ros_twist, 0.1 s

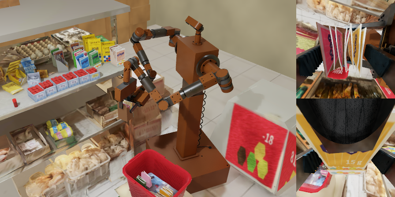R 551 135 -107, 78 55 -31, 58 -82 0, 75. L 561 144 -60, 7 -11 -99, -82 -58 0, 70. Camera 906 1538 957, -28 -78 -56, -94 34 0

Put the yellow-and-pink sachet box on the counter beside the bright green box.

right_twist: {linear: {x: 0.039, y: -0.079, z: -0.004}, angular: {x: 0.01, y: 0.00, z: 0.05}}
right_gripper: {position: 0.070}
left_twist: {linear: {x: -0.117, y: 0.150, z: 0.070}, angular: {x: -0.02, y: -0.03, z: -0.03}}
left_gripper: {position: 0.069}
